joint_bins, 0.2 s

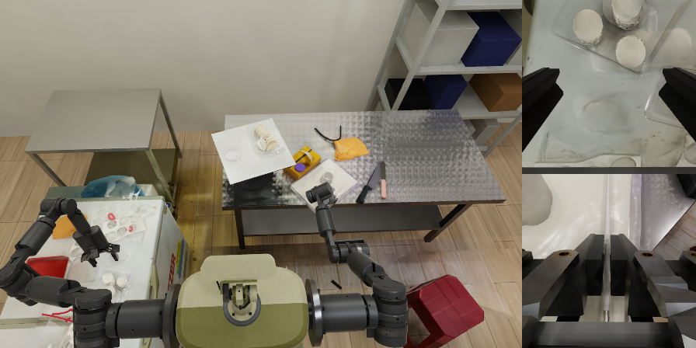R joints -53 92 89 -48 -36 62 62, 659 -438 32, 44 -48 -76, -75 -67 0, 5. L joints -124 -26 138 -78 103 -90 -22, 310 602 128, -27 -8 -96, -26 96 0, 76. Camera -172 -39 1461, 57 -2 -82, -3 -100 0

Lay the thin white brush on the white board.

128 128 128 128 128 128 128 9 128 128 128 128 128 128 128 255
